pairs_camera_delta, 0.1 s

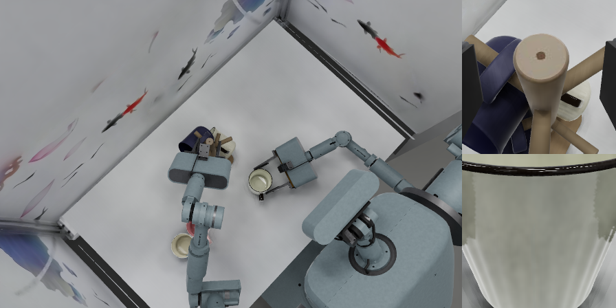R 117 91 1403, -83 47 31, -43 -88 19, 88. L -66 -25 1164, 11 -51 85, 99 15 -4, 55. Camera 1443, 0 -22 -98

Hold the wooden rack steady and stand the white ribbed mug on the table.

R: position x=+9 y=-7 z=-7 rotation rx=-0.5 ry=+0.1 rz=-0.1 | L: position x=-1 y=+4 z=-7 rotation rx=+0.1 ry=+0.2 rz=-0.1 grip=-1
